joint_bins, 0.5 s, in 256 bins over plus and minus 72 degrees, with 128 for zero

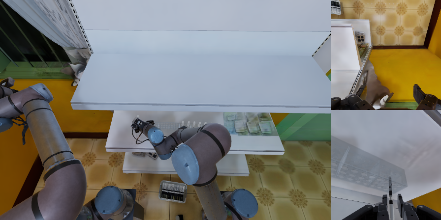R joints 129 -57 116 -195 -94 6, 471 223 657, 62 41 -67, -53 85 2, 22. L joints 128 -96 93 -110 -106 36, 387 683 992, 48 1 -88, 1 100 2, 88. Camera -109 29 1656, 57 3 -82, 2 -100 -2

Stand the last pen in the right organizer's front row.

128 128 128 128 128 128 64 128 128 128 128 128 128 255
